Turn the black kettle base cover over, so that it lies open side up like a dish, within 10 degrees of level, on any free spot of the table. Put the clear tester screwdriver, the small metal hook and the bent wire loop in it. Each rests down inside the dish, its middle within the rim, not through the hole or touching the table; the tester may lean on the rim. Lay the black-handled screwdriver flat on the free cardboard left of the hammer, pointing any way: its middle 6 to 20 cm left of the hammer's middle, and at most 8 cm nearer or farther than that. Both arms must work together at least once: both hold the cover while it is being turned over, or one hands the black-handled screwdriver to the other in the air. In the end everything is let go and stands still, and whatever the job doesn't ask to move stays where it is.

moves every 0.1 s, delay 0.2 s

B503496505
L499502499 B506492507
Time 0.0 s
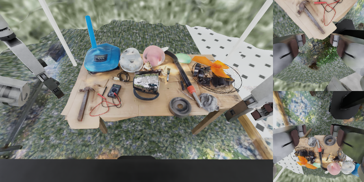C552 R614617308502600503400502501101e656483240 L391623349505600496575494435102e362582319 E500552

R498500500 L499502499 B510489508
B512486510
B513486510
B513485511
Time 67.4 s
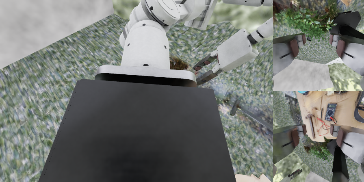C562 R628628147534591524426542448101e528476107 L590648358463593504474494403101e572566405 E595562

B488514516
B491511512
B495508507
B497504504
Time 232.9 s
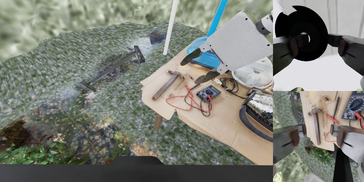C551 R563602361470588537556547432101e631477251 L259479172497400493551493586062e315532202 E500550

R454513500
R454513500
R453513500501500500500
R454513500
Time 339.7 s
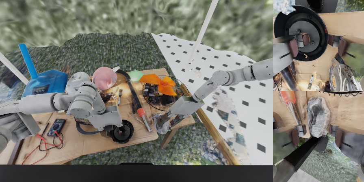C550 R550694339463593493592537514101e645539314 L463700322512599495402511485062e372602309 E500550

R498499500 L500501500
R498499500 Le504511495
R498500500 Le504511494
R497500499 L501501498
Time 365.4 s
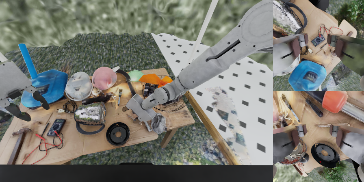C550 R487693355468590529568543440100e563523310 L362644331515598486431501428083e321576282 E500550

R496499499
R493499499
R490500498
R489500498
R500500500500500500500
R500500500
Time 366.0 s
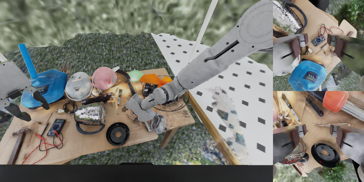C550 R486693354468590529568543441101e562523310 L362644331515598486431501428083e321576281 E500550

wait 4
R499500499
hold
R499500498
R498499498
hold
R499500498
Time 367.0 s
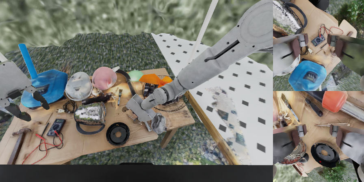C550 R486693354468590529568543441100e562523310 L362644331515598486431501428083e321576282 E500550

R498500498
R498500498
R498500497
R498500498
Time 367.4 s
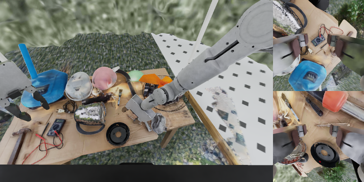C550 R486694354468590529569543441100e561523309 L362644331515598486431501428083e321576282 E500550

R498500498
R498500498
R498499498
R498499498
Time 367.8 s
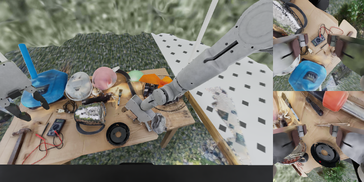C550 R486693353468590529569543441100e561523309 L362644331515598486431501428083e321576282 E500550

R498500498
R499500497
R499500497
R498500498
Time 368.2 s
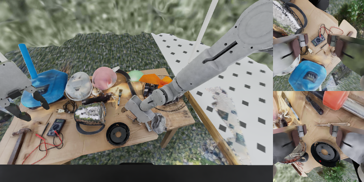C550 R485693353468590529568543441100e560523308 L362644331515598486431501428083e321576282 E500550

R498500498
hold
hold
hold
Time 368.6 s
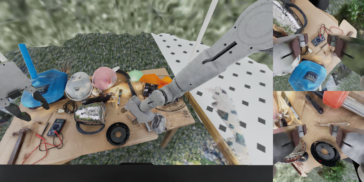C550 R484694352468590529568543441100e559522308 L362644331515598486431501428083e321576282 E500550

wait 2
R498499498
R497499497
R497499497
R498497498
R499491499
R500486499
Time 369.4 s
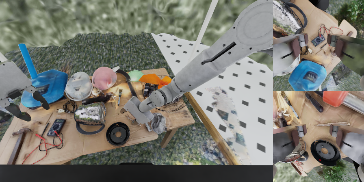C550 R484693351468590529568543441100e558522307 L362644331515598486431501428083e321576282 E500550

R503486499501492495494
R506488498502483491494
R509491497503472487491
R511495495504463483489
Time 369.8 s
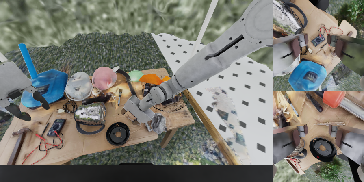C550 R485689349471592526575539447092e559518305 L362644331515598486431501428083e321576282 E500550

R512496496503460483495
R512496495501460484489
R512496494499460486495
R511496494498459487489
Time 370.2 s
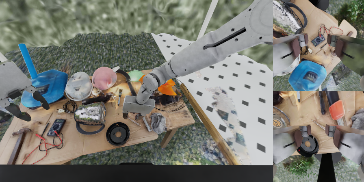C550 R491687346484598515599515508072e560518306 L362644331515598486431501428083e321576282 E500550

R511497493496459489488
R511497493495459490483
R508503495495470493506
R505510496496479495500
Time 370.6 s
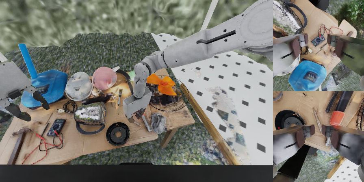C550 R497685343495600505579501561040e561524310 L362644331515598486431501428083e321576282 E500550

R502513496498489498500
R499513499e502514506
R500507500e503509505
R498502499
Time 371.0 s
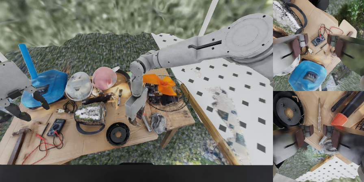C550 R499690342501600500560500580045e560532313 L362644331515598486431501428083e321576282 E500550

R499500499
hold
hold
hold
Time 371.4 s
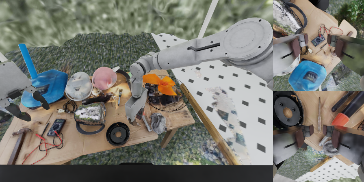C550 R499690342500600500560500580045e560534314 L362644331515598486431501428083e321576282 E500550

hold
R500503501
R500507502
R500510502500500500488
R501512503500500500488
R501511502
R500510501
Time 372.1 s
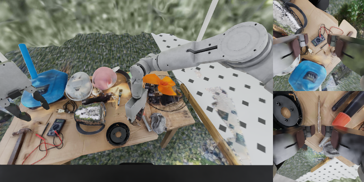C550 R499693343500600499560500580034e560536314 L362644331515598486431501428083e321576282 E500550

R499509500e503513505
R500509499e504513505
R499509499
R500508499
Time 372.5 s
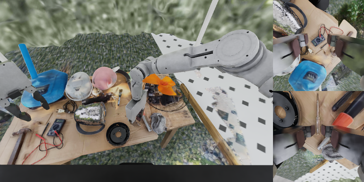C550 R499698343500600500560500580033e560541316 L362644331515598486431501428083e321576282 E500550

R500508499
R500507500
R500505500
R500503500e503508503
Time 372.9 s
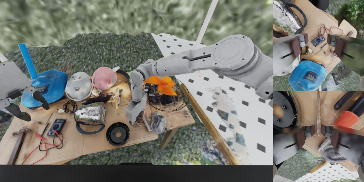C550 R499701343500600499560500580033e561544316 L362644331515598486431501428083e321576282 E500550

R500502500e504508504
R498502498
hold
hold
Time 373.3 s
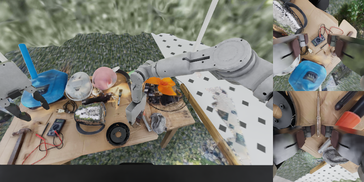C550 R499703343500600500560500580033e562546317 L362644331515598486431501428083e321576282 E500550

hold
hold
hold
R500501500
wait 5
R500501500
hold
hold
hold
hold
R500499500500500500491
R500499501500500500491
R500500500500500500493
R500500500500500500494
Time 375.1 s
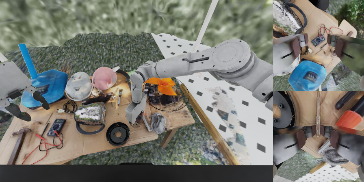C550 R499703343500600500560500580025e562547317 L362644331515598486431501428083e321576282 E500550

hold
R500499500
hold
Re504506503
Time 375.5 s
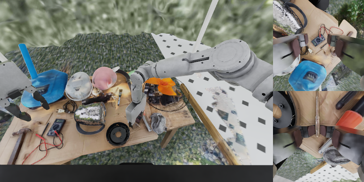C550 R499703343500600499560500580019e562547318 L362644331515598486431501428083e321576282 E500550

Re505507504
R498499499
R500498500
R500496500
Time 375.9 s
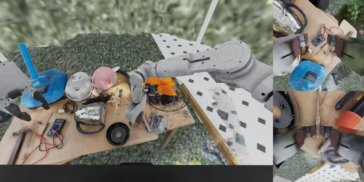C550 R499703343500600500560500580019e563548318 L362644331515598486431501428083e321576282 E500550

R500496500
R500497500
hold
hold
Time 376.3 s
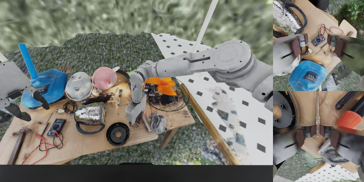C550 R499703343500600500560500580019e563548318 L362644331515598486431501428083e321576282 E500550

hold
hold
hold
hold
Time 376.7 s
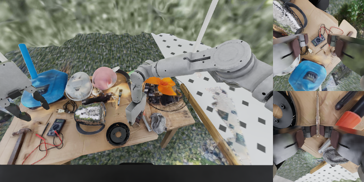C550 R499703343500600500560500580019e563548318 L362644331515598486431501428083e321576282 E500550

hold
R500495500
R500490500
R500487501
R500485501
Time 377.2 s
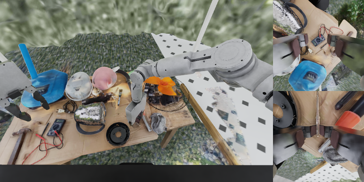C550 R499701343500600500560500580019e563547318 L362644331515598486431501428083e321576282 E500550

R500484501
R500484500
R498485499500501500500
R496486498500502500500
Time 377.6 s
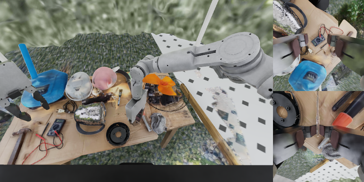C550 R499694343501600500560500580019e564542318 L362644331515598486431501428083e321576282 E500550

R491490492500505501500e503495501
R486493487500508502500e503496501
R482495483500509503500
R482497481500509503500
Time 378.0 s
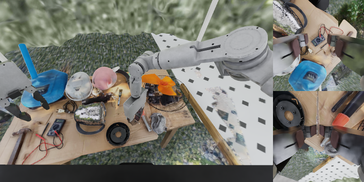C550 R497690341500600500565501576019e565539318 L362644331515598486431501428083e321576282 E500550

R482497482500509503500
R482497482500510503500
R481497481500510503500
R481498481500509503500
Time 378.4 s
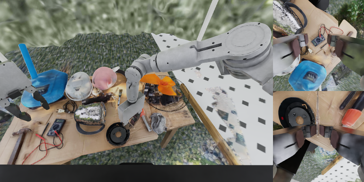C550 R488689332494600500577504563019e563536316 L362644331515598486431501428083e321576282 E500550

R482498482500510503500e495499498
R482497481499510503500e496500498
R480496481499509503500
R481497481499510503500
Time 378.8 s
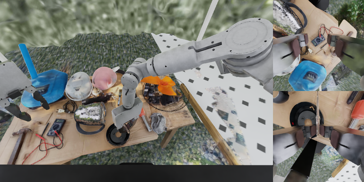C550 R481688326491600501585507552019e561534314 L362644331515598486431501428083e321576282 E500550

R483499483499509503500
R485500485499508502500
R491504491500504501500
R496508496500501500500e500511504
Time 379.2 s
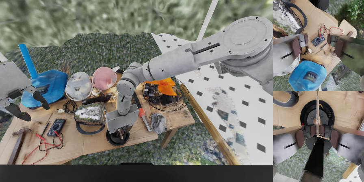C550 R473687317486599501592512538019e557533312 L362644331515598486431501428083e321576282 E500550

R499509498e503513506
R498508497
R500505499
hold
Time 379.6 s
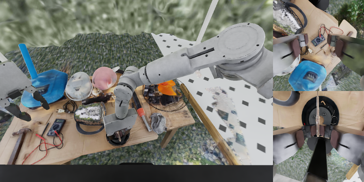C550 R471690315486599501592513536019e556536312 L362644331515598486431501428083e321576282 E500550

hold
hold
R500502499
R501506498
R501508497
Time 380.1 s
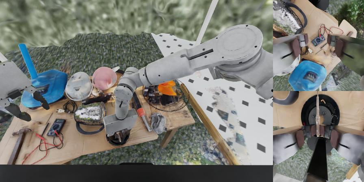C550 R471691315486599501593513536019e556537313 L362644331515598486431501428083e321576282 E500550

R501508497
R500507497
R500507499
R500506499
